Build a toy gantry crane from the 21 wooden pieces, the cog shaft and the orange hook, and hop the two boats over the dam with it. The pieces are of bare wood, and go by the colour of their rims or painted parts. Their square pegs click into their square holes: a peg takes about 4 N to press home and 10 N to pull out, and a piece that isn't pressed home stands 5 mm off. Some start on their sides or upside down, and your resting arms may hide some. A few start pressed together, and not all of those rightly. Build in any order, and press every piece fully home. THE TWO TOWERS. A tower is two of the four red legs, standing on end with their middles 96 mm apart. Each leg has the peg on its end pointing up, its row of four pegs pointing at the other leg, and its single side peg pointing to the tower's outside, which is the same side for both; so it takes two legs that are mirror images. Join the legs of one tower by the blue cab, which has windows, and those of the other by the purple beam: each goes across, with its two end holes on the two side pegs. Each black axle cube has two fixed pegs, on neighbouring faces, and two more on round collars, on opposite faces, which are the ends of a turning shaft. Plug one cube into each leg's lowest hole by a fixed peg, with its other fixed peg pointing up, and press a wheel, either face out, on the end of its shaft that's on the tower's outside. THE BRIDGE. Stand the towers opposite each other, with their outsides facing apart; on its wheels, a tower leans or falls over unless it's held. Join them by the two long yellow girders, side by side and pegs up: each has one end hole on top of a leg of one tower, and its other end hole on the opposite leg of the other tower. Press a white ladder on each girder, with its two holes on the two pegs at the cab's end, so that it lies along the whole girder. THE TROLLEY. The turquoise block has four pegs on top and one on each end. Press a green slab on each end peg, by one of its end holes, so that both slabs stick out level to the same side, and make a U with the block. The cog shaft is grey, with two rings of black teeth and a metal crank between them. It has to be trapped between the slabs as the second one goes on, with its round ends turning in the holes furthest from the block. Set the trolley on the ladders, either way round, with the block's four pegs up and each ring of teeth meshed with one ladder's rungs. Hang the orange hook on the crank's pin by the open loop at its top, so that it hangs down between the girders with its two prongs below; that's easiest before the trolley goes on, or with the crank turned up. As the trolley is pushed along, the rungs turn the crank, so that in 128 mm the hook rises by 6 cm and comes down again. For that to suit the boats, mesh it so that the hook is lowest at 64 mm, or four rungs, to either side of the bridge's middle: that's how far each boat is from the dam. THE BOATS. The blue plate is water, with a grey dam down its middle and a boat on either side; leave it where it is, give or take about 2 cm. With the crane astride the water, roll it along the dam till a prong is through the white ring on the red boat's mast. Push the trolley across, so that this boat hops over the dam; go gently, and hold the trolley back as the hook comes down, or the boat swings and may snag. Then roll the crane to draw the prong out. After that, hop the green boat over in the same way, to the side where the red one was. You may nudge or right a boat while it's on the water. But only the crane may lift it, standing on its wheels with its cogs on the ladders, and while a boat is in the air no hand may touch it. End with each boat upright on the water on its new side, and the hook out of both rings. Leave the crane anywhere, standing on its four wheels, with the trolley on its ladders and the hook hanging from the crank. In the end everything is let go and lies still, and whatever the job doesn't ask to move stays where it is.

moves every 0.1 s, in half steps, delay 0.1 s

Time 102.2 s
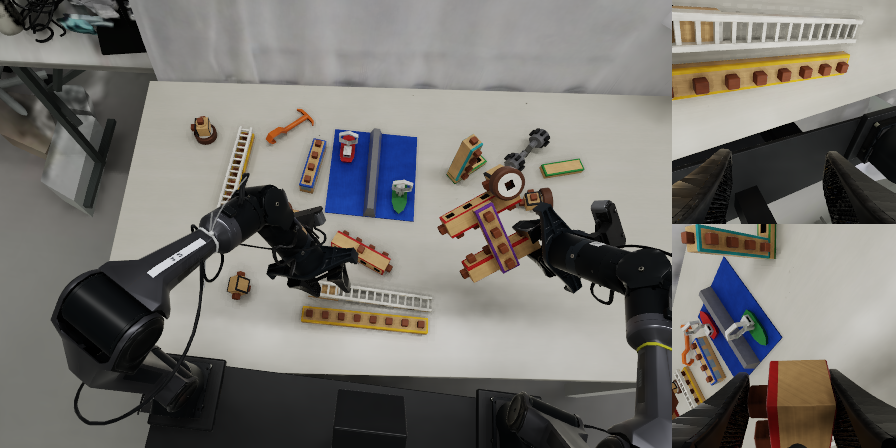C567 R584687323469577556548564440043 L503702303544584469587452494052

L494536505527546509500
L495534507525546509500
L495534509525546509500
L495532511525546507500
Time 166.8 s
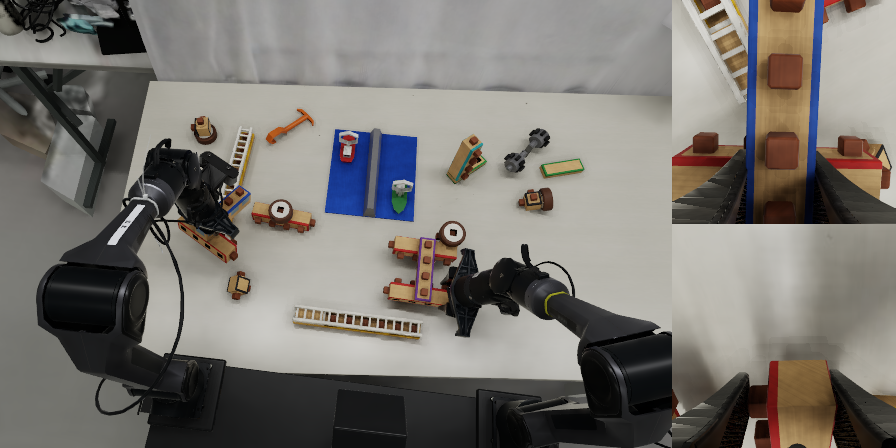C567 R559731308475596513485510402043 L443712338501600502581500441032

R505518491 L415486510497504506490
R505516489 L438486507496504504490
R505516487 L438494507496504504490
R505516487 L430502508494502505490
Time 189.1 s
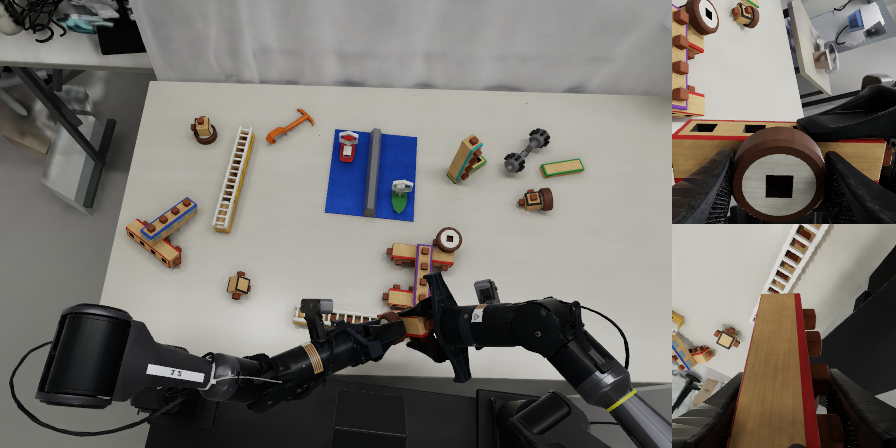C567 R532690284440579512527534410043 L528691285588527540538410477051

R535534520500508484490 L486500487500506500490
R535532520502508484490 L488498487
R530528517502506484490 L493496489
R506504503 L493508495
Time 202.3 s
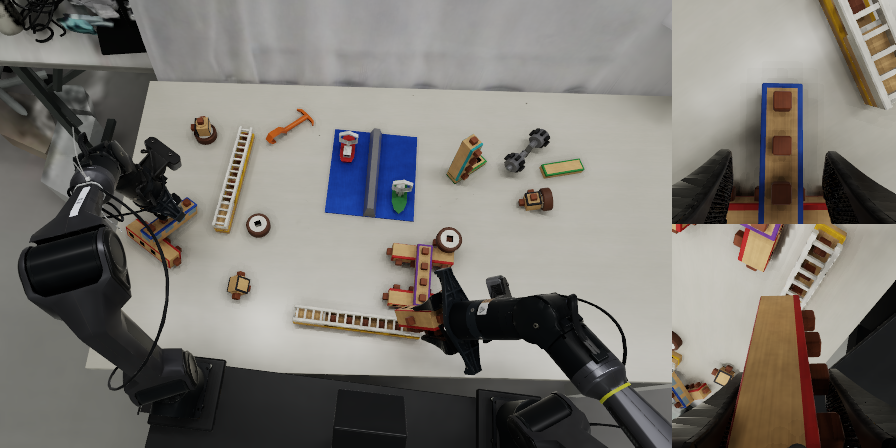C567 R540696288449585514527532409043 L420719353512598516579501438052

L508522501
L508516499
L508510499
L508506499
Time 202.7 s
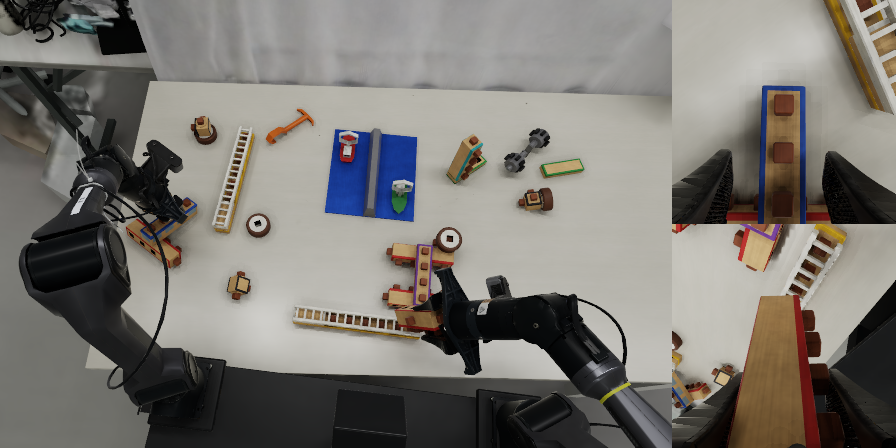C567 R540696288449585514527532409043 L420722353512598517579501439052

L508506497
L508506497
L508506497
L506504499
L504502500
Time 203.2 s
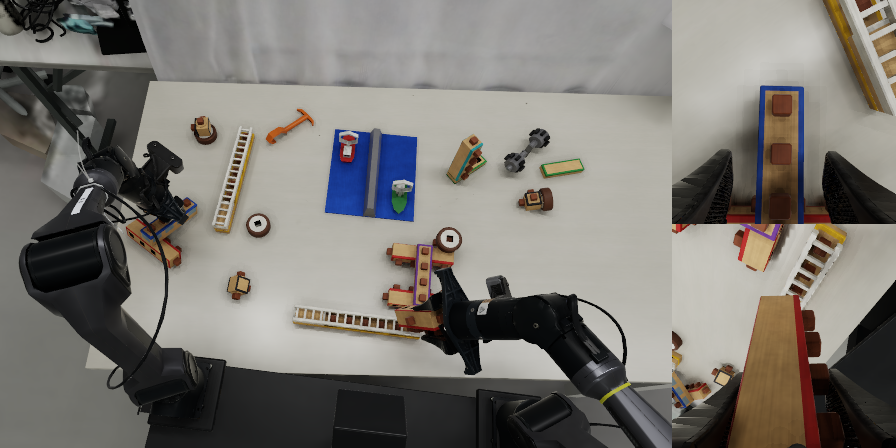C567 R540696288449585514527532409043 L420722353513598517579501439052

hold
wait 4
L502518504
L505534507
L507542507
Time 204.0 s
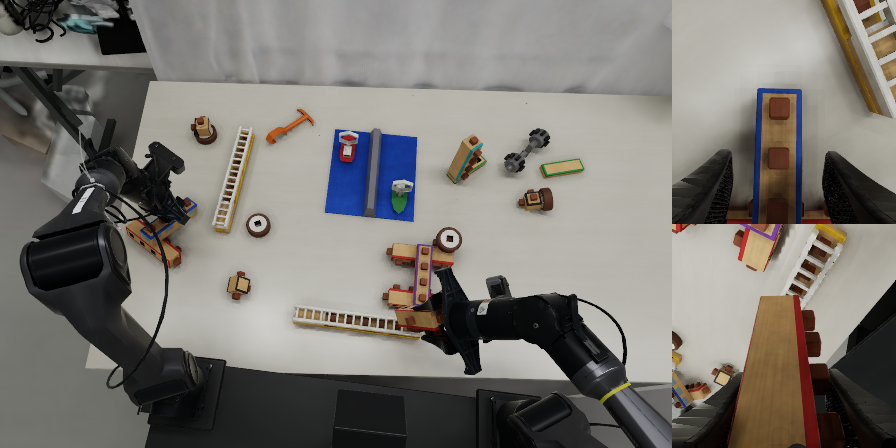C567 R540696288449585514527532409043 L421724353513598517579500439052

L505528506
L503522506500498502500
L501518506
L501520506
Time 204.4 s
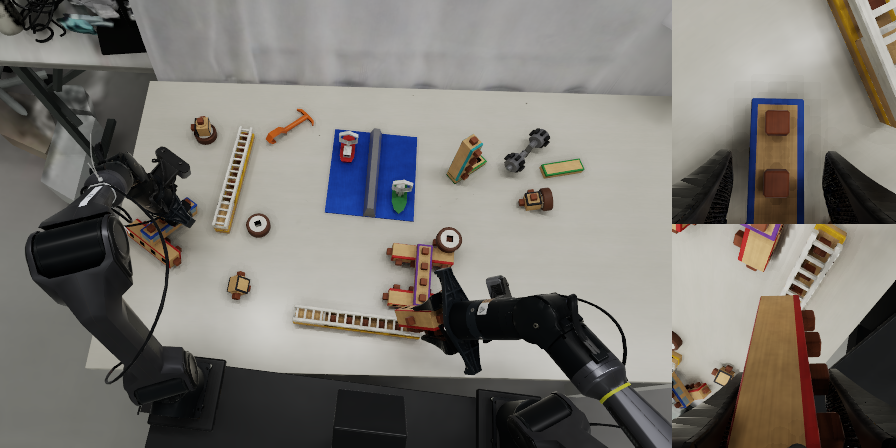C567 R540696288449585514527532409043 L422729354512598517579501439052

L500520504
L500514502
L500512502
L502514504
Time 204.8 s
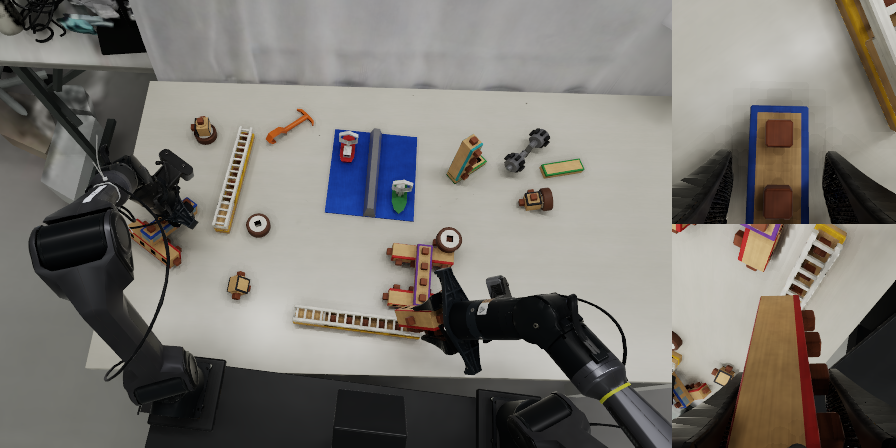C567 R540696288449585514527532409043 L422732355512598517579501439052

L502512502
L500508502
L500506500
hold
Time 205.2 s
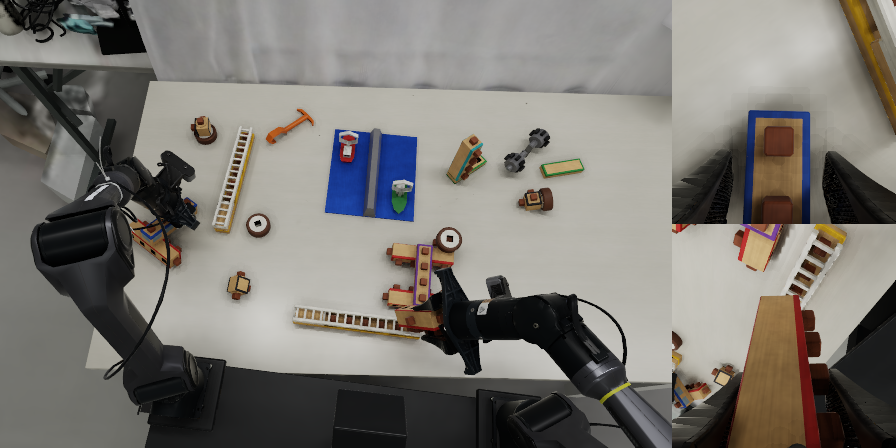C567 R540696288449585514527532409043 L422734355512598517580501439052

hold
L500500500498500500460
L500500500498500500460
L500500500500500500464
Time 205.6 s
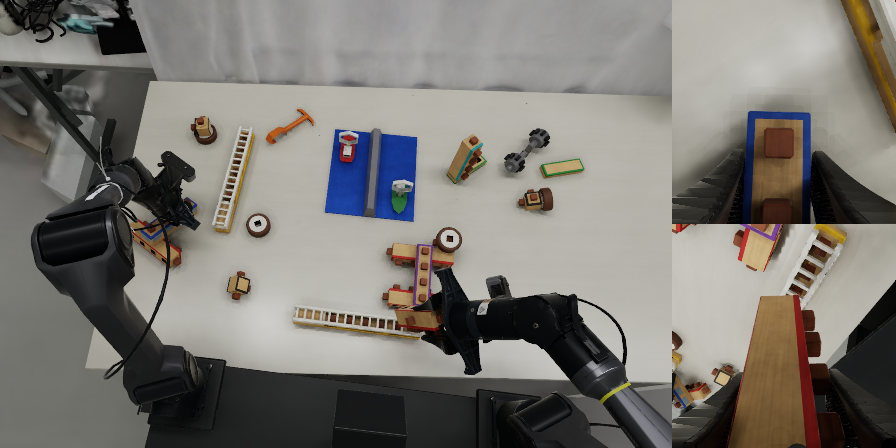C567 R540696288449585514527532409043 L422734355512598517580501439031

L498500500500500500470
L498500500500500500470
L498500500500500500470
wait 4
L500476500
L500452502
L504424504
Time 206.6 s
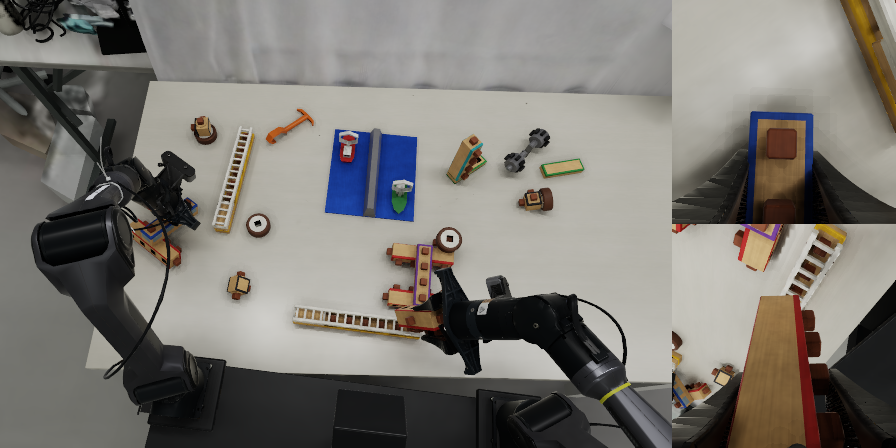C567 R540696288449585514527532409043 L422733355513598516580500440031

L507404505502498500490
L507412505
L529422505506496497490
L549428504507494493490
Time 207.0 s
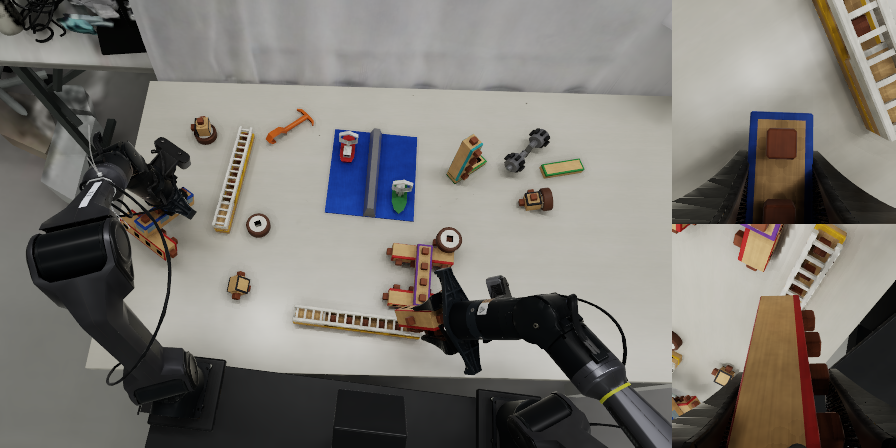C567 R540696288449585514527532409043 L424721356513598517581499441031

L561430507509492491490
L573434508511490487490
L581438507510488485490
L585442506510486483490
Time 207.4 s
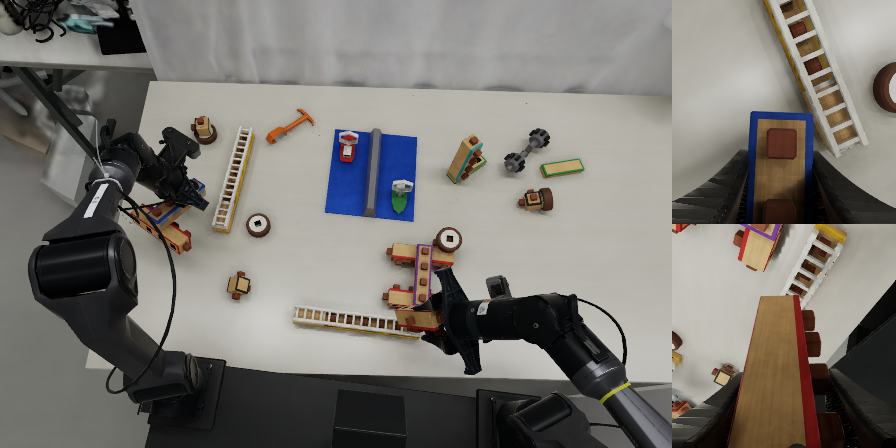C567 R540696288449585514527532409043 L434713357517596521583497444031

L559458503507490487490
L558460497507490487490
L566456493506490485490
L581450491506488481490
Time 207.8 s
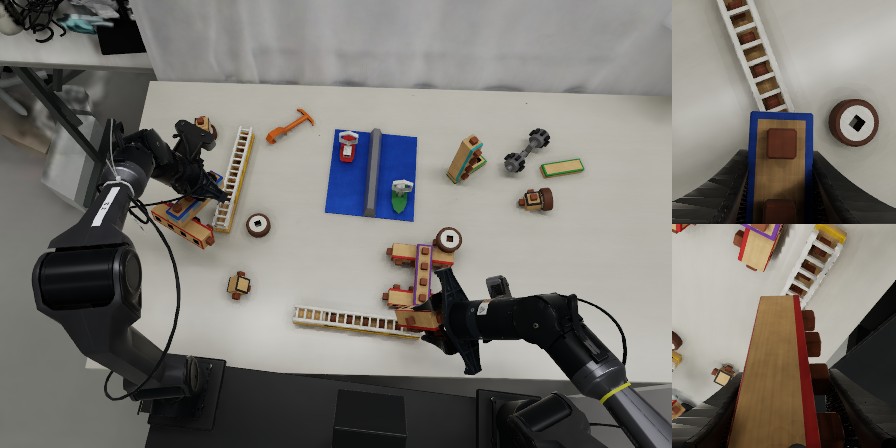C567 R540696288449585514527532409043 L444708357522594524585493449031

L587448486506488479490
L587448482503488477490
L586448478503488477490
R491492509495508507490 L584448474501488478490
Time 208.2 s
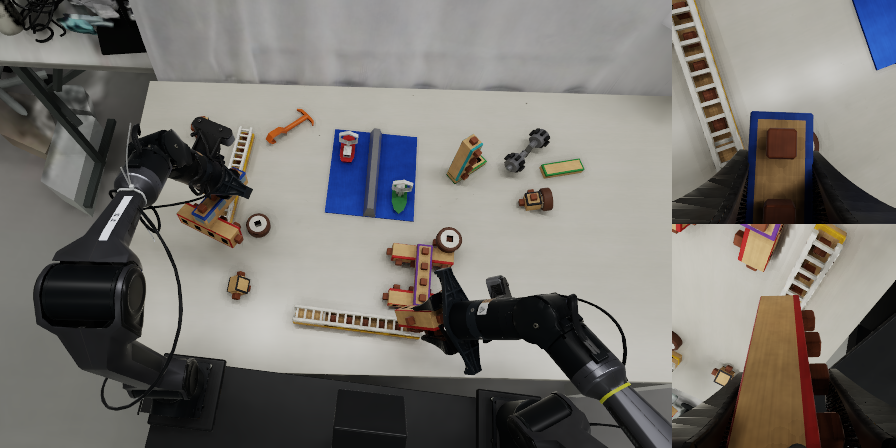C567 R540696288449585514527532409043 L456702355530592526587486453031

R484484518491514513490 L581448471501488478490
R477478527488518517490 L581446469501488476490
R473472531486520520490 L579446465499490476490
R471472531484522522490 L578446463499490474490
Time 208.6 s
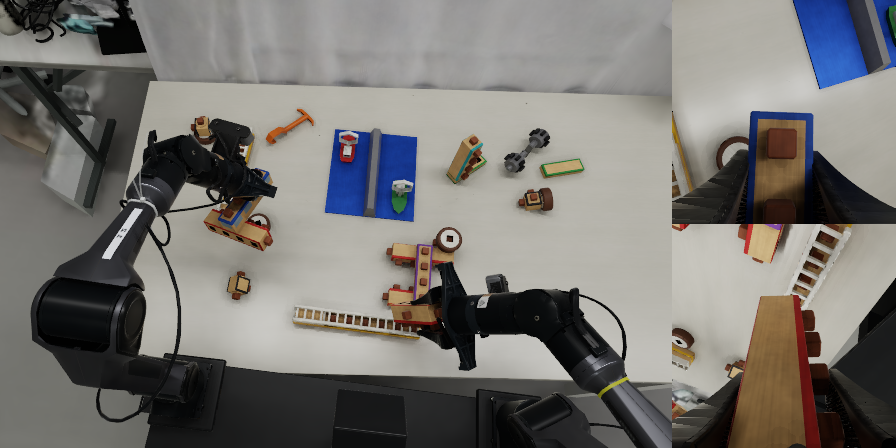C567 R537694291444581515517529406043 L471695350539588528587474459031

R473472529484522522490 L576446461499490474490
R473472529484522522490 L575446455497490474490
R473472531484520522490 L573446453495492474490
R471472531486520522490 L571446454495492472490
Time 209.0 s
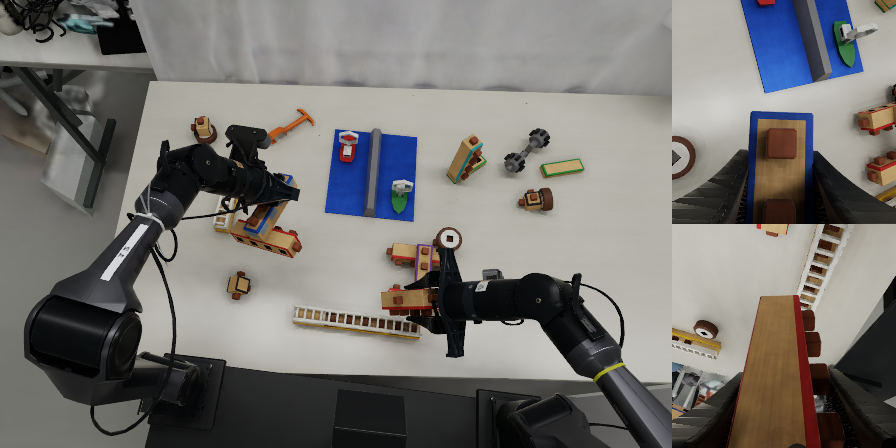C567 R533690296437576516502522403043 L483688344548583527585463463031

R471470531486520522490 L567446448493492473490
R473470531484522522490 L566446444493492473490
R474470533484522522490 L564444442491492473490
R474470535484522522490 L562444441491494473490
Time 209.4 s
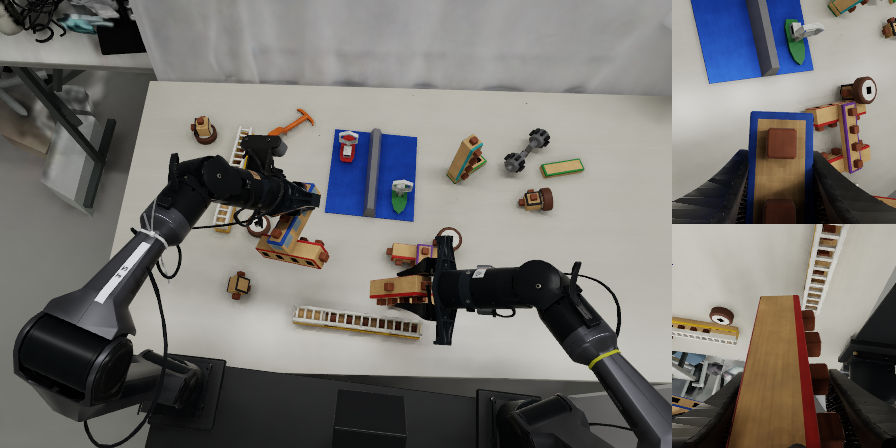C567 R529686300430569517489514402043 L494682335557578524581450468031

R474470535486522522490 L557444439489494473490
R474470537486524522490 L555444437489494473490
R474470537486524522490 L551444436487494473490
R474472535486522520490 L545446438487494473490
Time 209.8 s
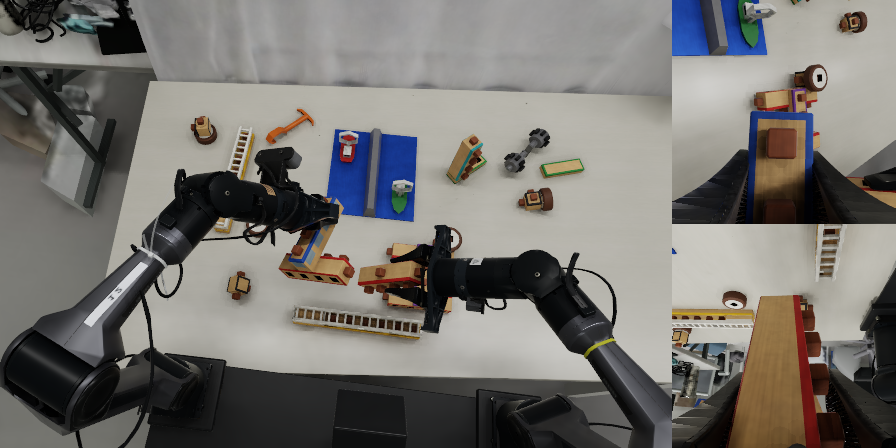C567 R525682305425563521476504403043 L503676325566573519575439474031

R475474531488518517490 L538450445487494477490
R479478527492516515490 L531456454490496479490
R484484518495510511490 L521464471494496485490
R482482516495508509490 L510474485499496488490
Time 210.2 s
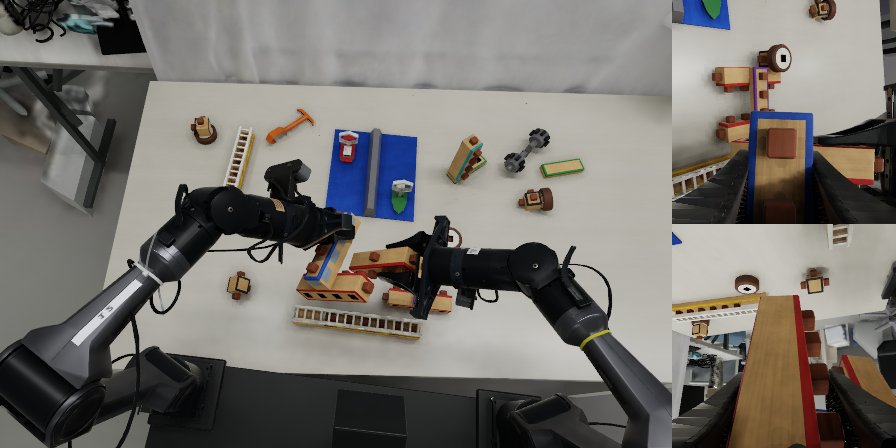C567 R523679309422558525467497406043 L508671317572568514570431481031

R480480516495506509490 L505480493503496492490
R480478516495506509490 L504482498503498494490
R482480516497506506490 L504480500503498494490
R483482514497506506490 L502480500503498494490
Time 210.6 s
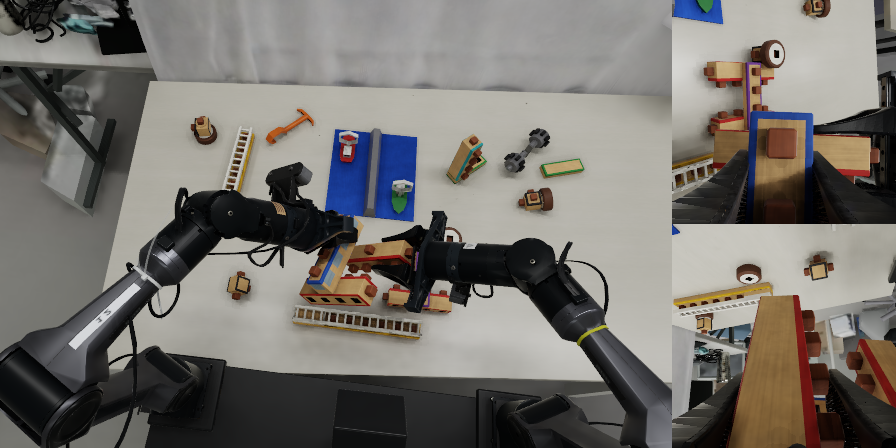C567 R521676311421556526465494407043 L509671316572568514569430481031

R483484514497506506490 L502482500504498496490
R483484514497506506490 L502486500
R483482514497506506490 L502492502
R487486512496504504490 L500496502
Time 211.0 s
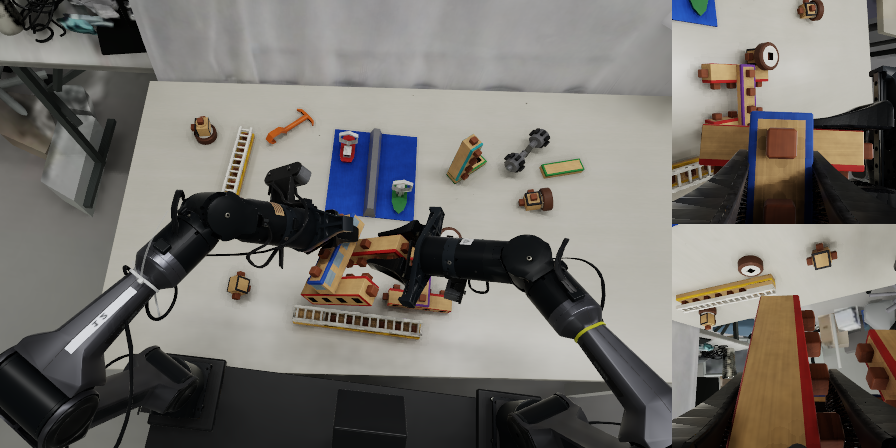C567 R519675313421554528462491408043 L509669316573566516568429481031

R491490507
R493494505
R492496503
R494496503
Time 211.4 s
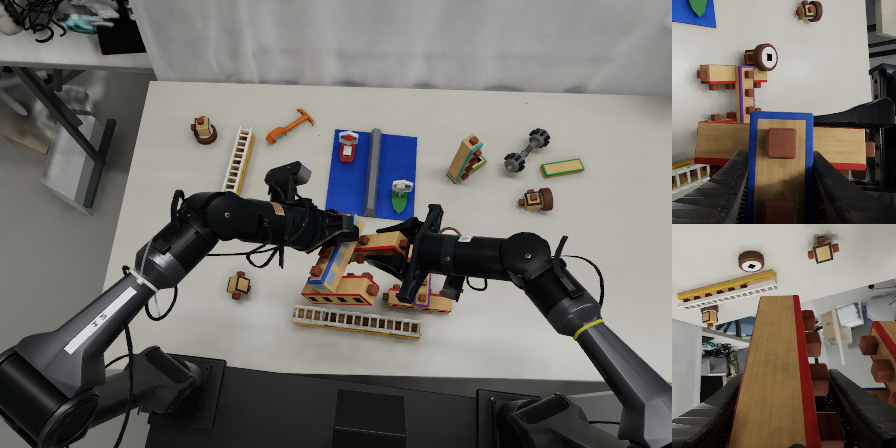C567 R519674313420554528461490408043 L509668316574566516568429480031

R494496503
R496496502
R496496502
hold
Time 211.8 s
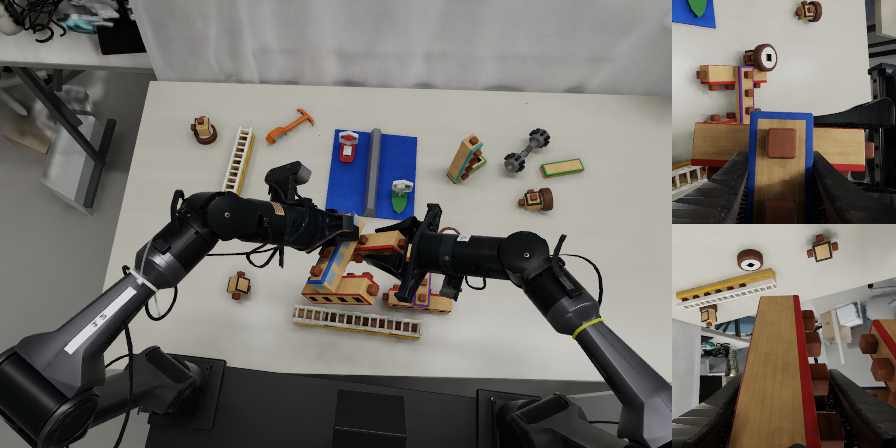C567 R518674314420553528461490408043 L509668316574566516568429480031

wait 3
R502502502
hold
R498500502
R496496502
R494494503
R494494505
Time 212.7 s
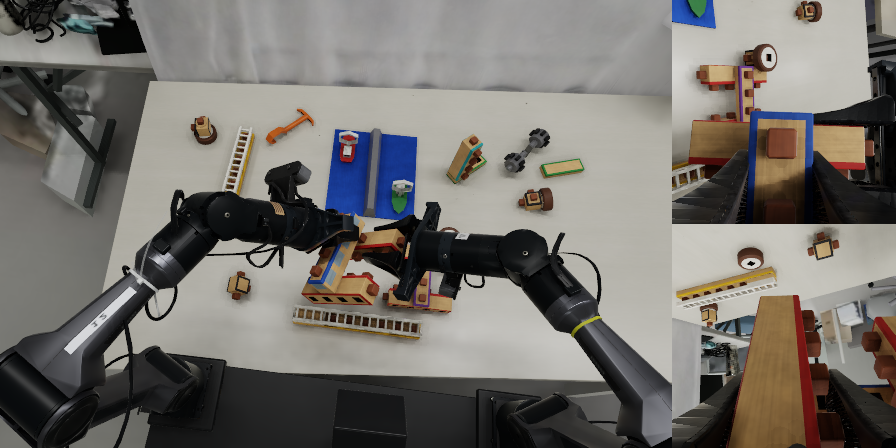C567 R517673314420553528461490408043 L509668316574566516568429480031

R496498502
hold
hold
hold
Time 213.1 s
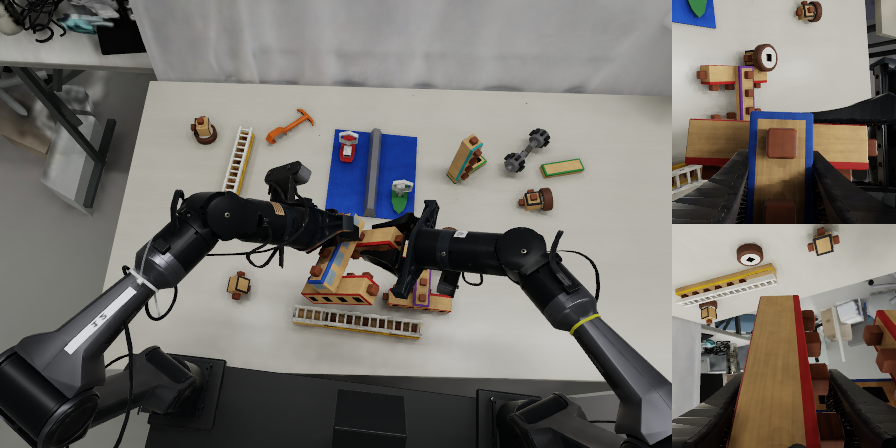C567 R517673315420553528461489409043 L509668316573566516568429480031

R500500500
R498498498500498500490
R498496500
R496496500
R496496500
R496496500
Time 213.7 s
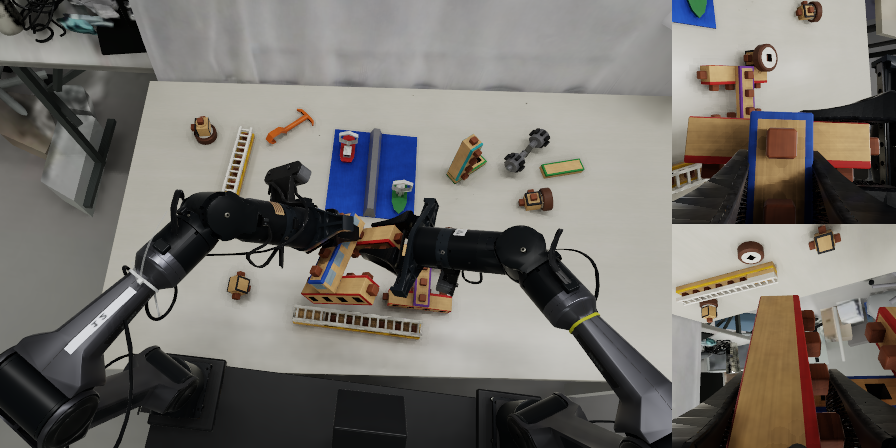C567 R516672315420553528461490408043 L509668316573566516568429480031

R498498498
R496498498
R494494501
R494492501
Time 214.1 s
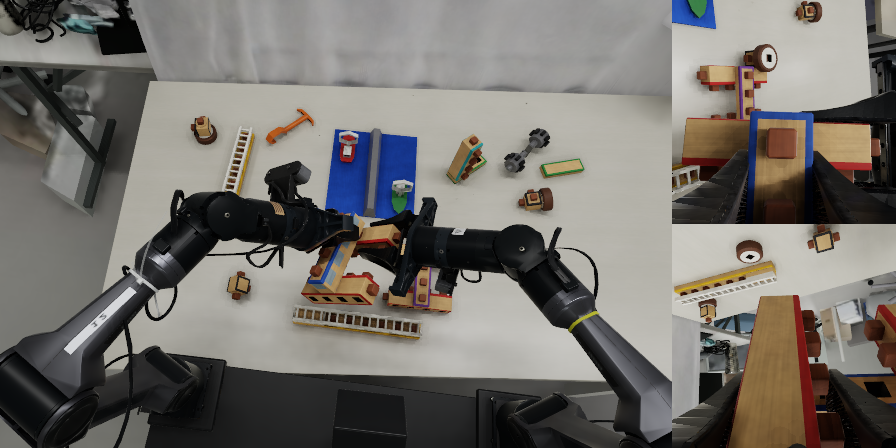C567 R516671315420553528461489408043 L509668316573566516568429480031

R496494500
hold
hold
hold
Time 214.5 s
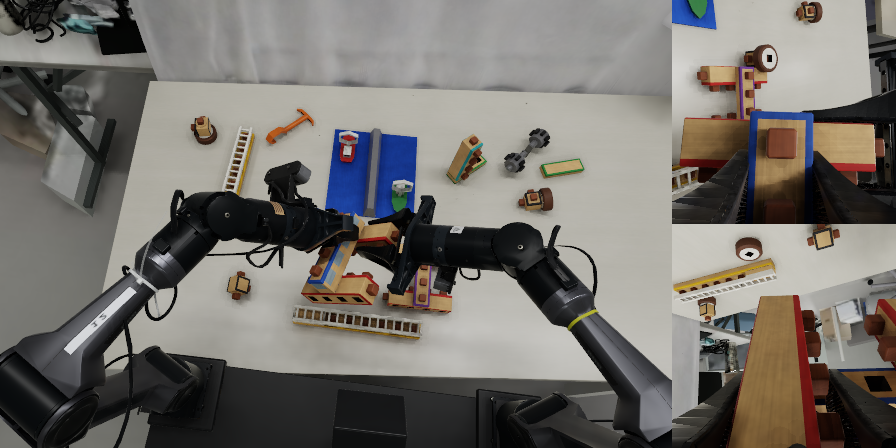C567 R515671315420553528461489408043 L509668316573566516568429480031

R496496500
R492492503
R492488503502500502490 L502504498
R492484503 L503508494496502500490
R492482501504498504490 L503512492
